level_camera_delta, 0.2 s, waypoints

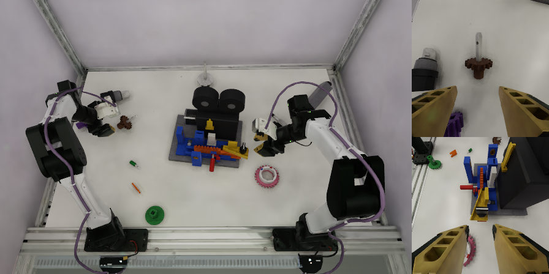R 157 836 446, -71 70 8, 13 1 99, 37. L -384 892 581, 39 87 31, 34 18 -92, 66. Camera 966, -2 87 49, 100 2 0

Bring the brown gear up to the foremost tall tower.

R499500499500500499501 L500501496499500500499
